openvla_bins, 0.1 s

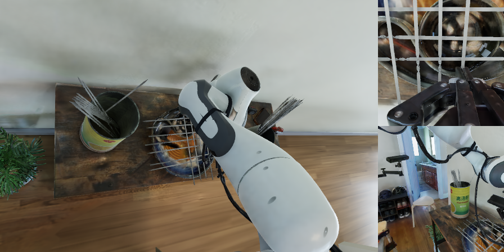R -19 -51 840, -50 20 84, -85 6 -52, 3. Camera 769, 49 -23 -84

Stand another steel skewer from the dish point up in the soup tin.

128 128 128 128 128 128 0
